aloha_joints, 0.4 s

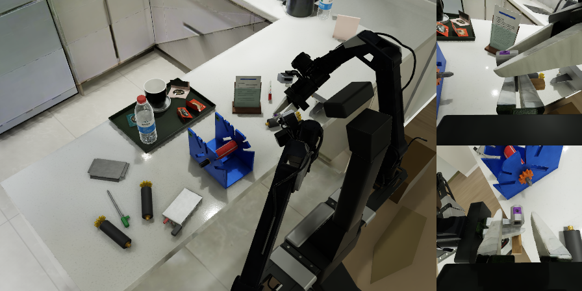R joints 2 111 -61 16 51 -41, 348 -179 164, 20 79 -58, 83 -45 -33, 42. L joints -69 150 -88 -52 43 -22, 330 -186 144, 89 -42 -17, -36 -89 29, 6. Camera -235 649 1148, 48 -45 -75, -69 -73 0
[-1.205, 2.611, -1.529, -0.904, 0.748, -0.386, 0.06, 0.028, 1.945, -1.061, 0.287, 0.889, -0.709, 0.42]

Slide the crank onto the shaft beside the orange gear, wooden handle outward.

[-1.205, 2.611, -1.529, -0.904, 0.748, -0.386, 0.00, 0.029, 1.947, -1.058, 0.280, 0.887, -0.708, 0.06]
